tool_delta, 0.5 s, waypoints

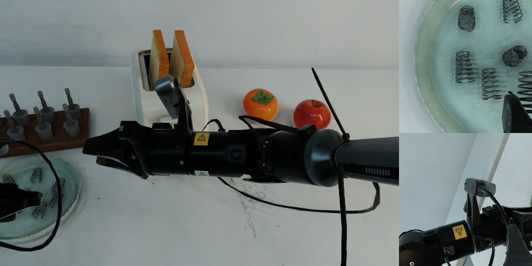R -129 329 317, -97 17 17, 22 90 37, 29. L -292 451 310, -5 86 51, 100 0 9, 17. Camera 507, 1 68 73, 100 -2 0

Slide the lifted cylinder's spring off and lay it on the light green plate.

R497497478501499497501 L482497524501499499515
